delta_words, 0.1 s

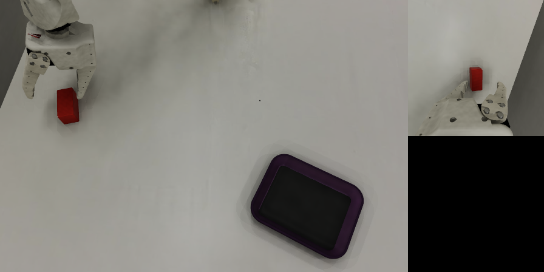R -182 340 220, -21 95 -21, -95 -25 -19, 46. Camera 379, -3 91 42, 100 3 0

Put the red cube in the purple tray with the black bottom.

R left 2 down 7 away 2 tipaway 1 tipright 1 close 1
